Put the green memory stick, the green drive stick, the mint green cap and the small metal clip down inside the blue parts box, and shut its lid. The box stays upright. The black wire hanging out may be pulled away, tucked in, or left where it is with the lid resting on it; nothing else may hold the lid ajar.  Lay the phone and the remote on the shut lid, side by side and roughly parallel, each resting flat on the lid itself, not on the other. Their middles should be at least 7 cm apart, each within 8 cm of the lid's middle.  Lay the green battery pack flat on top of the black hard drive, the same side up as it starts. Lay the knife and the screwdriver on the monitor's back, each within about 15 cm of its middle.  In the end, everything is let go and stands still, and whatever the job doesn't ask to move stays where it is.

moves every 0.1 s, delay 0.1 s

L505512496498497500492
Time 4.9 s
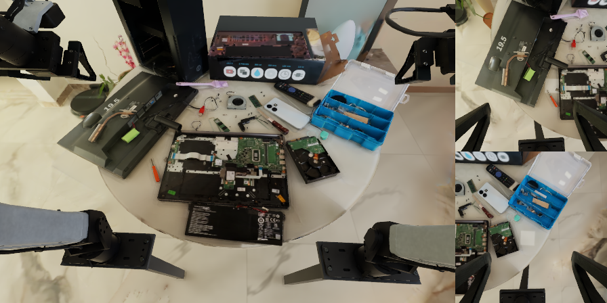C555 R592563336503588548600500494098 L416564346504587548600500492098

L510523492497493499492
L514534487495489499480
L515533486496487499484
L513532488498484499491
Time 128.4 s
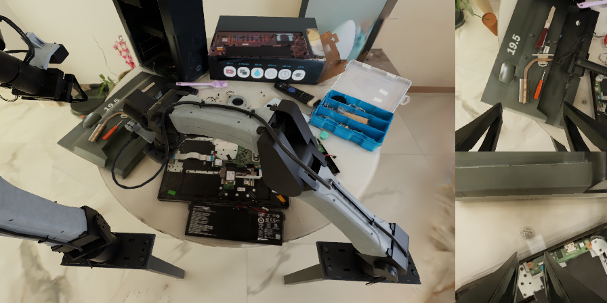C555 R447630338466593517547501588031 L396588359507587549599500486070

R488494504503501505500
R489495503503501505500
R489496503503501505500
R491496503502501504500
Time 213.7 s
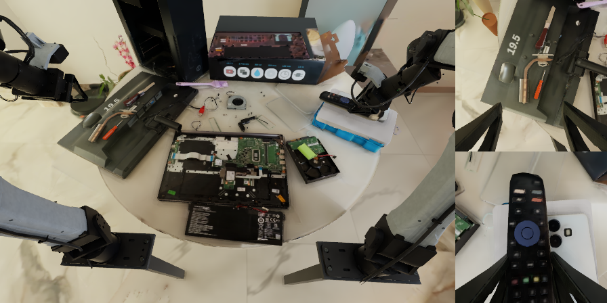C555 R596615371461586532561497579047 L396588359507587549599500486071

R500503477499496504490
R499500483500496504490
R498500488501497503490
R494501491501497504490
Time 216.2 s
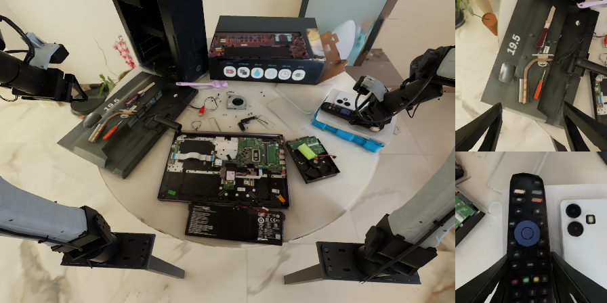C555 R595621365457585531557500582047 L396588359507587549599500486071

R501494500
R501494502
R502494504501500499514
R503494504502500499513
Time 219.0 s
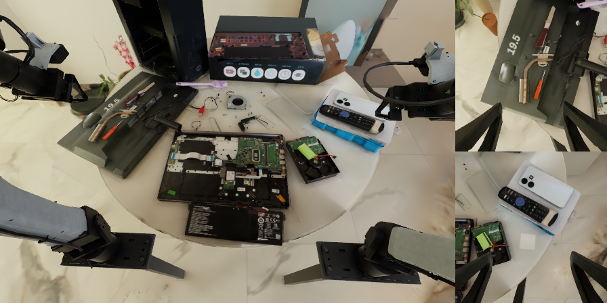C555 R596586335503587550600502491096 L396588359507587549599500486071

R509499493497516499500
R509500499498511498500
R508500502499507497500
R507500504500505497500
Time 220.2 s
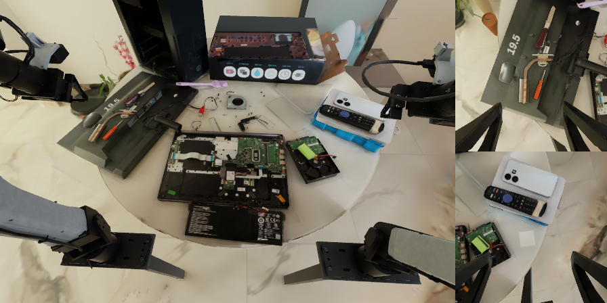C555 R598586333511588546597499477097 L396588359507587549599500486071

hold
hold
hold
hold
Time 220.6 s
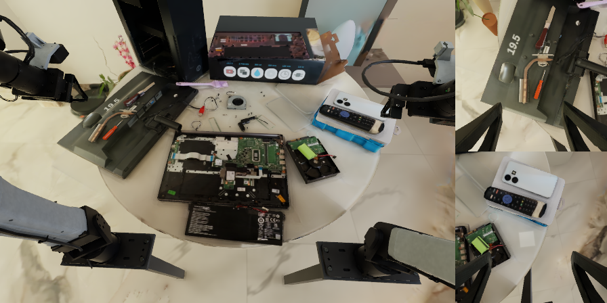C555 R598586334511588547597499477097 L396588359507587549599500486071

hold
hold
hold
hold
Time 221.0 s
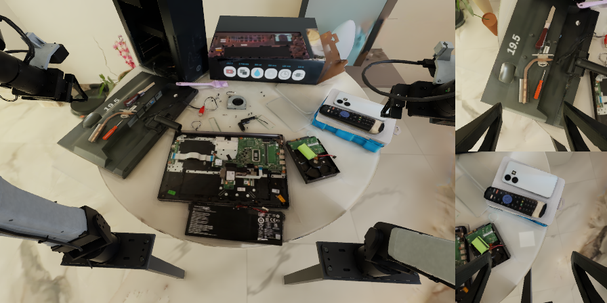C555 R598586334511588547597499477097 L396588359507587549599500486071

hold
hold
hold
hold
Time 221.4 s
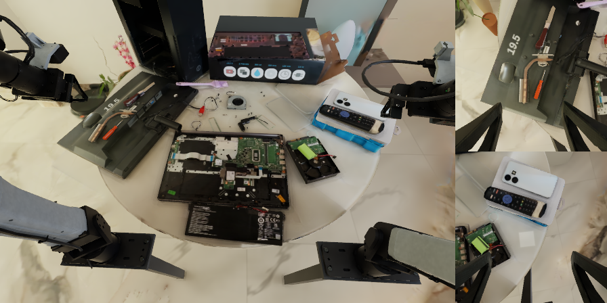C555 R598586334511588547597499477097 L396588359507587549599500486071

done
